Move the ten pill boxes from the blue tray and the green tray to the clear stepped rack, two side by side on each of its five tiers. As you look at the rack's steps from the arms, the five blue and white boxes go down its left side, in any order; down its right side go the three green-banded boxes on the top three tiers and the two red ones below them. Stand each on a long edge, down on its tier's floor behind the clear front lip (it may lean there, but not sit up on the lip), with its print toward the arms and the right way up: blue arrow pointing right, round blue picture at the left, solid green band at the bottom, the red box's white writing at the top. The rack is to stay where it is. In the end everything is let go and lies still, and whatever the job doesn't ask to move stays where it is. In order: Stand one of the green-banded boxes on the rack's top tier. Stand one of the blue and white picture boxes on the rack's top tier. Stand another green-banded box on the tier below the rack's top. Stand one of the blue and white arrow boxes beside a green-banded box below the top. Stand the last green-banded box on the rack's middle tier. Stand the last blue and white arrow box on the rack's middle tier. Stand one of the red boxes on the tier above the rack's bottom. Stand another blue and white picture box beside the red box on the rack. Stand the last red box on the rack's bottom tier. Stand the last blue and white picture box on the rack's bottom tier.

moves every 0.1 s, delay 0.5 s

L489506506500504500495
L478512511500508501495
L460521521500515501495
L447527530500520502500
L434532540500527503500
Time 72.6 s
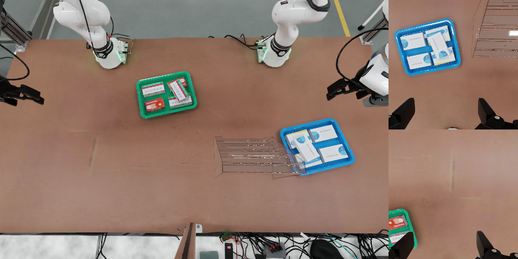C570 R354652329500600508400501495089e358594441 L618646332505600507400505497090e620593446

L427534548499531505500
L426535551499535506500
L427535553499537506500
L430535551499539507500
L430535549499540507500
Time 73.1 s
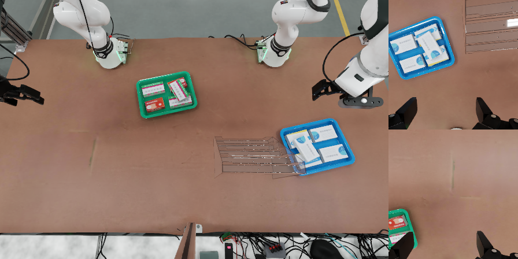C570 R354652329500600508400501495089e358594441 L607653335506599508401505512085e618593448

L431534547499541507500
L432534546499542507500
L432533545499542507500
L432533544499542507500
L432532543498542507500
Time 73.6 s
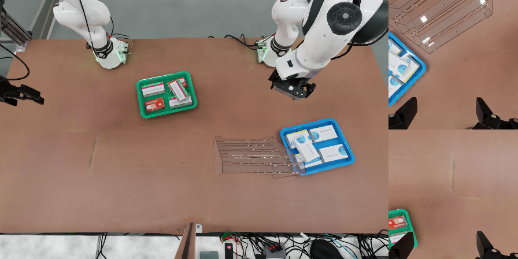C570 R354652329500600508400501495089e358594441 L578667350504600508417499556085e615591458

L431533541498543506500
L429535540499543505500
L427537538499542505500
L425539536500542504500
L425541534499542503500
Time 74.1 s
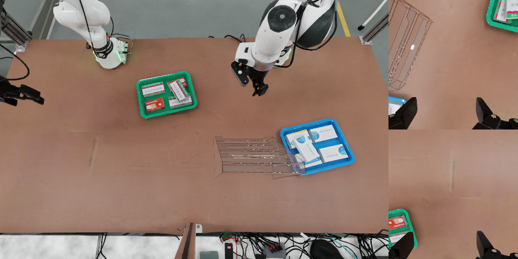C570 R354652329500600508400501495089e358594441 L551681366502600506459495591085e613591462

L426542533499541501500
L425542531498541500500
L421542530498539500500
L418543529498538500500
L421543526499534500500
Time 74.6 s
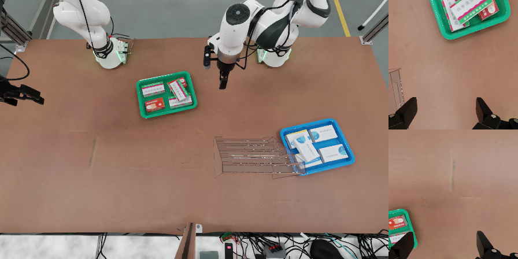C570 R354652329500600508400501495089e358594441 L524694382499600504514496599085e609592459

L424542524499531501500
L432539520500526501500
L439537517500522501500
L449531512500518501500
L456527509499515501500
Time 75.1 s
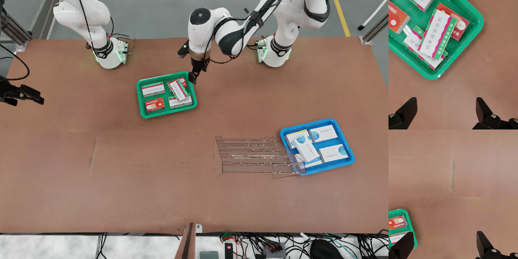C570 R354652329500600508400501495089e358594441 L498710397501600501560499580085e598597446

L465522505499512501500
L471519502498509501500
L478515499498506501500
L483513496498504501500
L487509495498503501500
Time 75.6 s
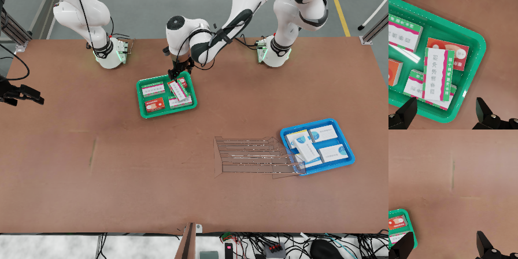C570 R354652329500600508400501495089e358594441 L477725407501600501581498558085e583608433

L490506494498502501500
L492503494
L492500494
L493499494498501501500
L493499494498501501500
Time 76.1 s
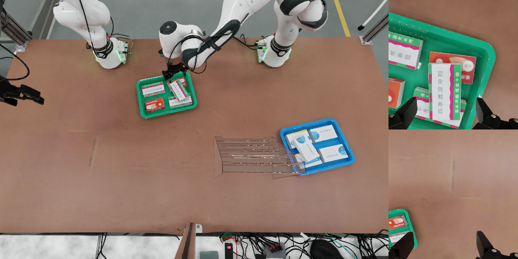C570 R354652329500600508400501495089e358594441 L470733410501600502586498551085e577615429

L493499494
L493499495
L493499495
L493499495
L493499495
L494500496
L496501497
L498501499
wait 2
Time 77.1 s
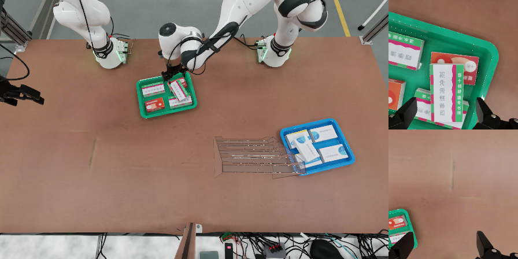C570 R354652329500600508400501495089e358594441 L469734409501600502586498551085e576616428

hold
hold
L500513500
L501526500
L502535502
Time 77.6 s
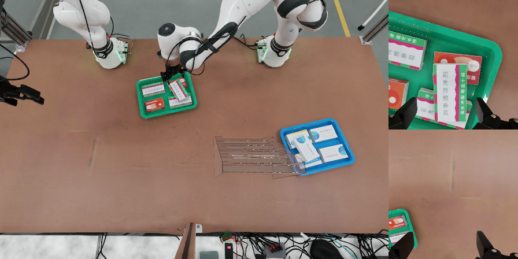C570 R354652329500600508400501495089e358594441 L468734408501600501587499550085e575617428

L502540503
L503538504
L503531503
L502520503
L502513502
L501510501
L501508500
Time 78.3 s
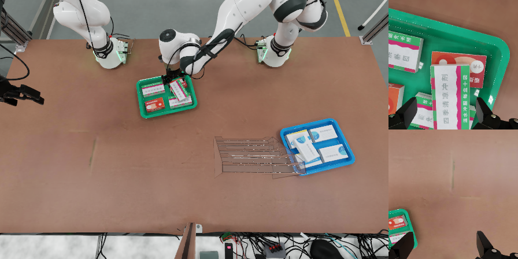C570 R354652329500600508400501495089e358594441 L468743408501600500588499548085e572620426

L501508500
L501509501
L501509501
L501509501
L500509501
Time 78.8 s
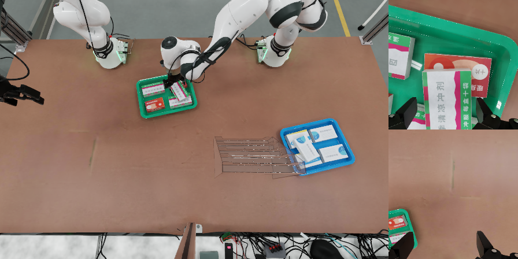C570 R354652329500600508400501495089e358594441 L468751409501600501588499548085e570624424

L500506501
L500503500
hold
hold
hold
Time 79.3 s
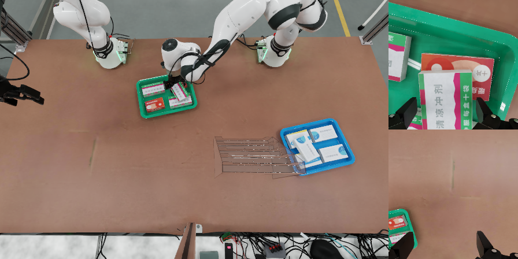C570 R354652329500600508400501495089e358594441 L469755409501600501588499548085e569626424

hold
hold
hold
hold
hold
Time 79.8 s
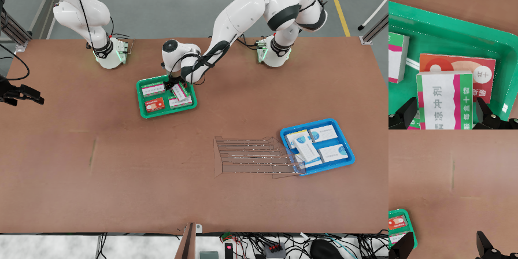C570 R354652329500600508400501495089e358594441 L469756409501600501588499548085e568626424

hold
L501500501500501500460
L501500501500501500460
L501500501500501500460
L501500501500501500460
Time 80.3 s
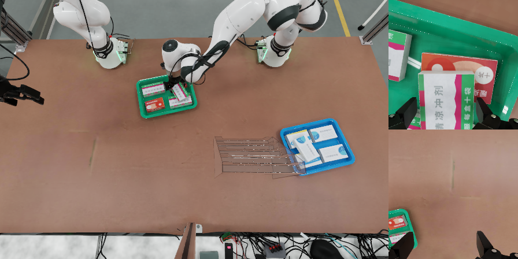C570 R354652329500600508400501495089e358594441 L468756408501600500587499550085e568626424

L501500501500501500460
L501500501500501500460
L501500501500500500460
hold
hold
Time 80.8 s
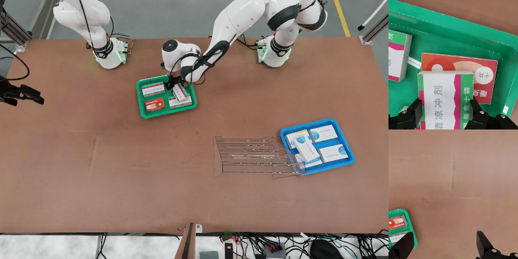C570 R354652329500600508400501495089e358594441 L468756409501600500587499550066e568626424

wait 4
L502496501
L502492500
L503481498
L505470495
L512453486497496500490
L520440478493493500490
L533428464488486500490
L544421455483481500490
L553422446478477501490
L558425441475475503490
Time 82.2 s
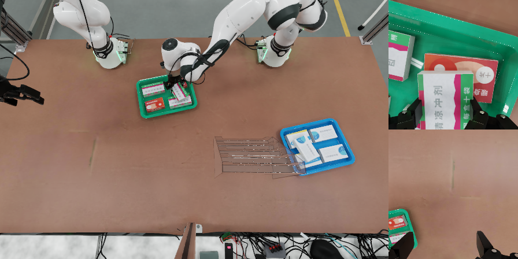C570 R354652329500600508400501495089e358594441 L467754408499600499587501550066e570625425

L560431440473474505490
L559436440473473508490
L556441441472473511490
L553444442472474514490
L551447442472475517490
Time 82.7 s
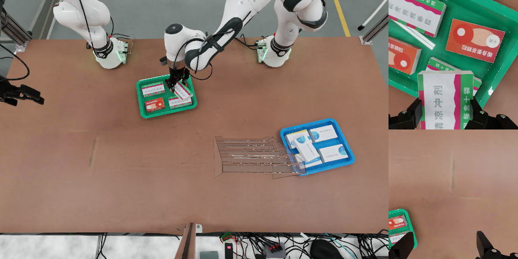C570 R354652329500600508400501495089e358594441 L474730392498598481576514564066e579612432

L550448442472476519490
L550449441472477521490
L549449441472478523490
L549450439473480524490
L550450438473481525490
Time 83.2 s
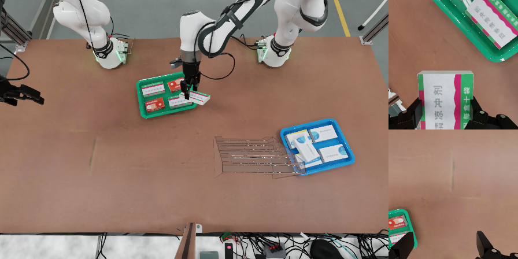C570 R354652329500600508400501495089e358594441 L493709368499584446547548574066e592600442

L551450435473483526490
L552450432472484527490
L552450430473487527490
L552451429473489526490
L548455431476491524490
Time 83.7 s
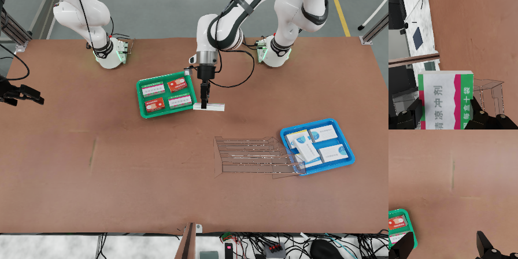C570 R354652329500600508400501495089e358594441 L508692344498558419509581558066e599596446

L543460432478493522490
L534467436482495519490
L527472437484496516490
L520479441488497512490
L515483445490497510490
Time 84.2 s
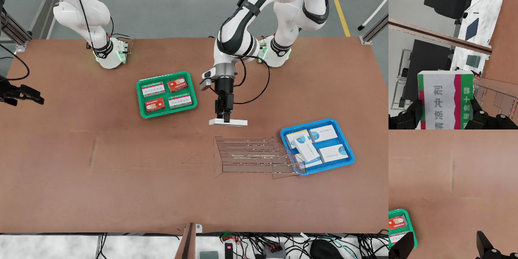C570 R354652329500600508400501495089e358594441 L526676319498526403472593525066e603596444

L510488452493498506490
L507490458495498503490
L504492465496498502490
L503493470497499501490
L502494475
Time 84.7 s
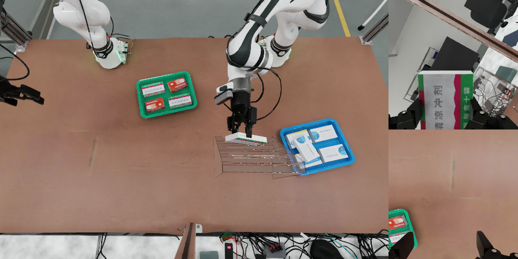C570 R354652329500600508400501495089e358594441 L539667299498506400451587506066e603597439

L502494479
L502494483
L501494486
L501494487
L502494488
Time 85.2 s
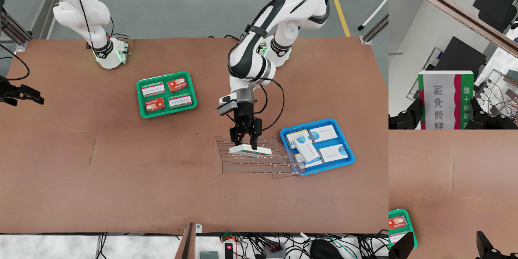C570 R354652329500600508400501495089e358594441 L542666289499502400448585502066e601600433

L502494488
L502494488
L502494488
L502494488
L502495489
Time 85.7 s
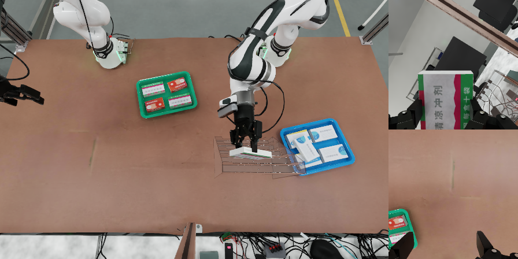C570 R354652329500600508400501495089e358594441 L542666288499502400448585502066e601601431

L501497492
L500499496
hold
L499500502
L499499502
L499499503
L499499503
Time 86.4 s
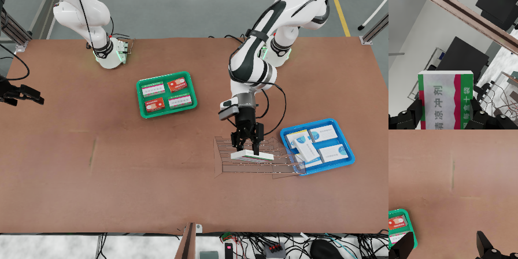C570 R354652329500600508400501495089e358594441 L543664285500500400448585500066e601602430

L499499503
L499500503
L499499503
L499499503
L499499503
L501502497
L502504490500500501490
L503506485
L504508482501500502490
L503507483
L501506486
L500508491
L499512495
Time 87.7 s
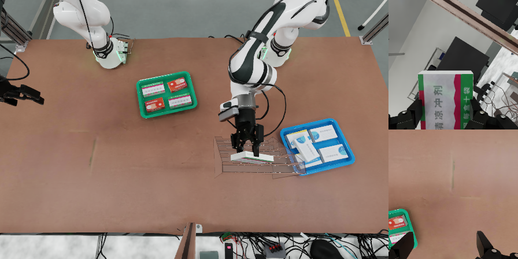C570 R354652329500600508400501495089e358594441 L543665283500500400447585500066e600603429

L499515498
L500516500
L501513500
L501507500
L502505500
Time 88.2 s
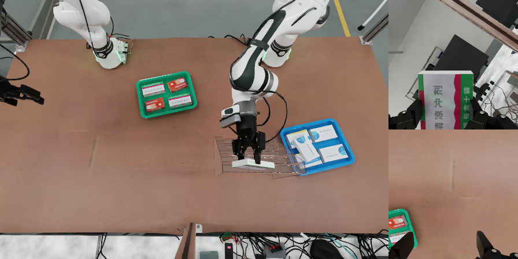C570 R354652329500600508400501495089e358594441 L544667278500501400446584501066e599605425

L501504501
L501505501
L501507501
L501505502
L501503502
